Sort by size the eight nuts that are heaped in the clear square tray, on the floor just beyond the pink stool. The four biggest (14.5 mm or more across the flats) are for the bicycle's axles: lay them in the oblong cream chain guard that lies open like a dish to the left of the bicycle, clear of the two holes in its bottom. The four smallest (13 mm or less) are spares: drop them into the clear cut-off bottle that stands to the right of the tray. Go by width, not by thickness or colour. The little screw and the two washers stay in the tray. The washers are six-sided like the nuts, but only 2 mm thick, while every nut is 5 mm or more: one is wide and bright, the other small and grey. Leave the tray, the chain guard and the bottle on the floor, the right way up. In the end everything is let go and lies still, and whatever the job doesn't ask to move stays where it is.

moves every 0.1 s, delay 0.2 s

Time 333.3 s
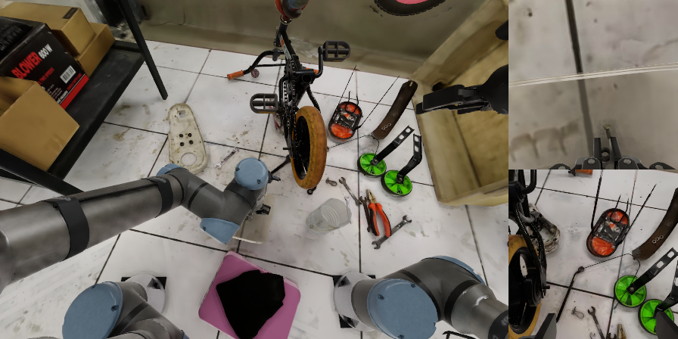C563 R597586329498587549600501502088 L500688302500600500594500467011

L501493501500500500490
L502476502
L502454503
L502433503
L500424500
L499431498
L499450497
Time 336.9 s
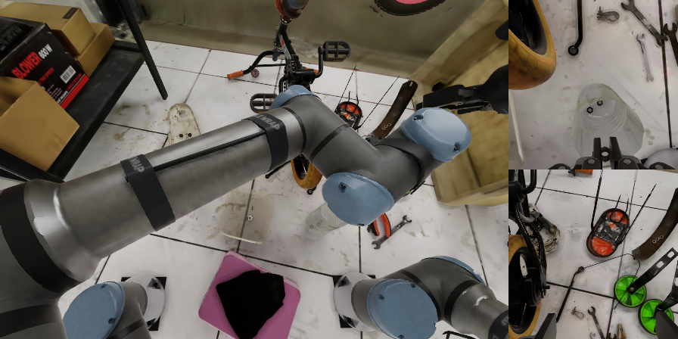C563 R597586329498587549600501502088 L561638293500600500594500467011

hold
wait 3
L499500501500500500514
L499499501500500500511
L500499501500500500511
L500498500500500500511
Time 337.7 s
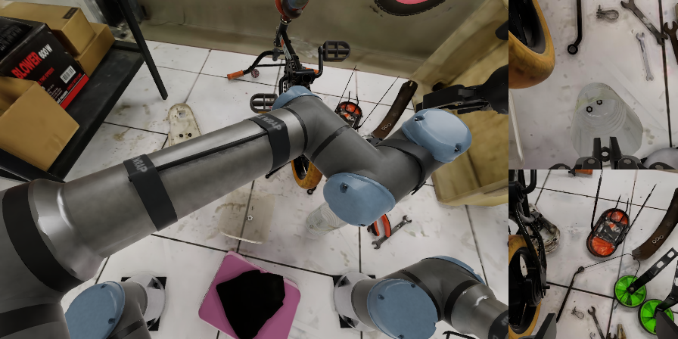C563 R597586329498587549600501502088 L561639293499600499594500467011

L500499500500500500508
hold
hold
hold
hold
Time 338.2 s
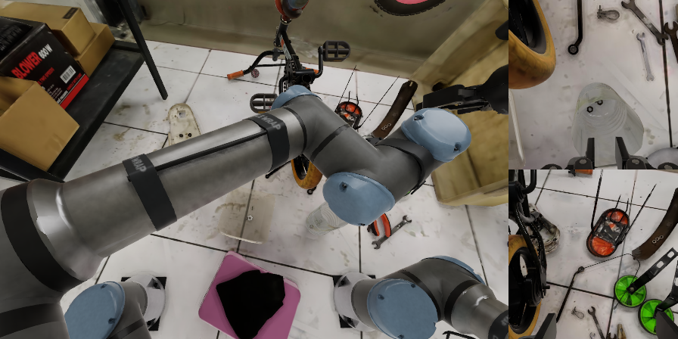C563 R597586329498587549600501502088 L560638293499600499594500467022

hold
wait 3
L501492500
L501478500
L500471500
L500474500
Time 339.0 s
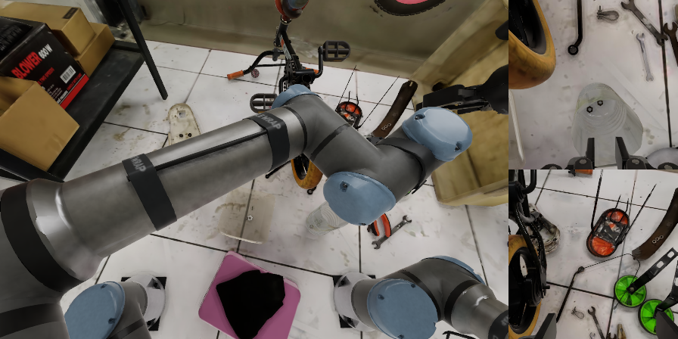C563 R597586329498587549600501502088 L561637293499600499594500467022

L500481499
L500489499
L500494499
L500497500
hold
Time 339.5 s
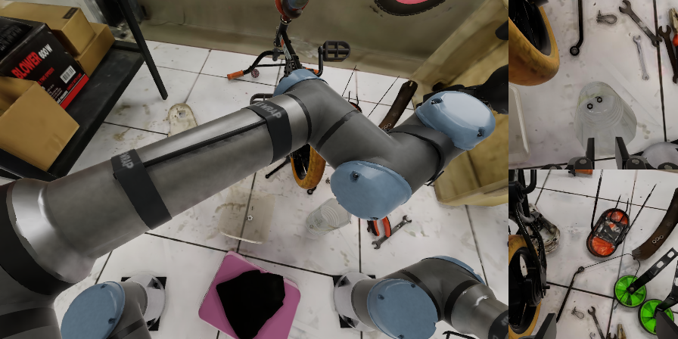C563 R597586329498587549600501502088 L561631293499600499594500467022

hold
hold
hold
hold
hold
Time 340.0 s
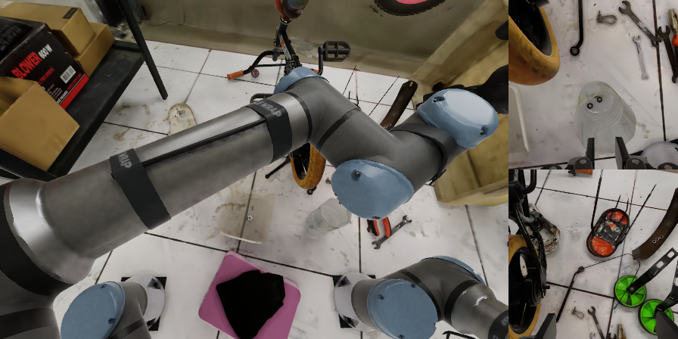C563 R597586329498587549600501502088 L561631293499600500594500467022

hold
hold
hold
hold
hold
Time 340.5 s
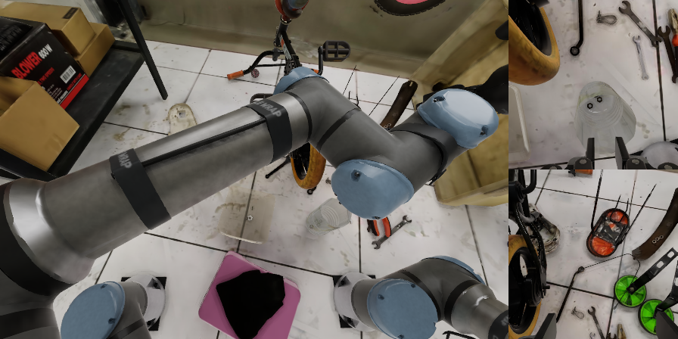C563 R597586329498587549600501502088 L561631293499600500594500467022

hold
hold
hold
hold
hold
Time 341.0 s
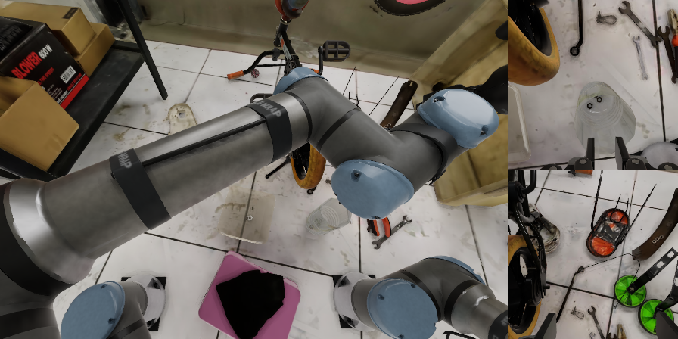C563 R597586329498587549600501502088 L561630293500600500594500467022

done
